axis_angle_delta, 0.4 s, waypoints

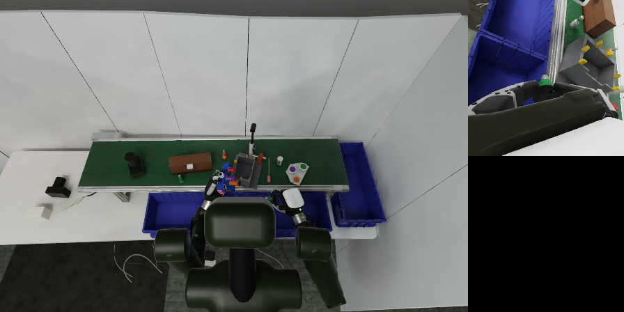R 275 -143 135, 34 67 -66, 84 10 53, 17, tips -5 127 169, -7 164 174, -15 118 112, -34 121 109, -54 124 107. L 330 104 247, -4 -24 97, 97 -24 -2, 22, tips 5 130 167, 8 173 170, 20 125 109, 38 127 108, 58 129 106. Camera -161 9 1270, 51 2 -86, -1 -100 -2

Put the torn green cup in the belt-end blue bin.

right position: 0.0 -2.0 -2.3; rotation: -0.83 0.41 -0.38 3.7; gripper: 0.0; thumb: 0.0 0.0 0.0; index: 0.0 0.0 0.0; little: 0.0 0.0 0.0
left position: -0.1 -0.2 0.2; rotation: -0.76 -0.64 0.12 0.1; gripper: 0.0; thumb: 0.0 0.0 0.0; index: 0.0 0.0 0.0
